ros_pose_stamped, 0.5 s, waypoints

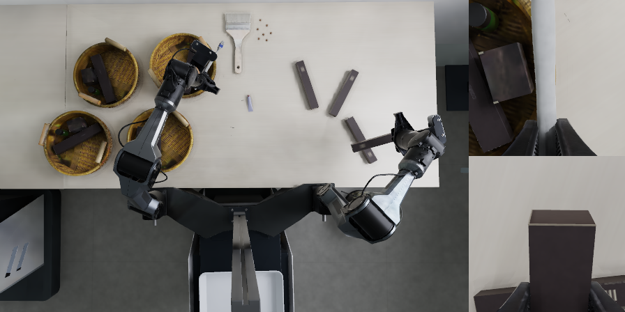R 198 -515 162, 21 -18 -96, -95 -29 -15, 27. L 406 110 170, 23 -13 -96, -58 -81 -3, 9. Camera 110 2 1146, 4 1 -100, -3 -100 -1
right_pose: {position: {x: 0.1985, y: -0.5152, z: 0.1621}, orientation: {x: 0.791, y: -0.596, z: 0.138, w: 0.009}}
right_gripper: {position: 0.0272}
left_pose: {position: {x: 0.4065, y: 0.1104, z: 0.1700}, orientation: {x: 0.943, y: -0.304, z: 0.131, w: 0.026}}
left_gripper: {position: 0.0091}

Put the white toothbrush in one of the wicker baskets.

right_pose: {position: {x: 0.0510, y: -0.6547, z: 0.1776}, orientation: {x: 0.727, y: -0.657, z: 0.160, w: 0.121}}
right_gripper: {position: 0.0236}
left_pose: {position: {x: 0.4559, y: 0.2143, z: 0.2054}, orientation: {x: 0.978, y: -0.121, z: 0.171, w: 0.012}}
left_gripper: {position: 0.0000}
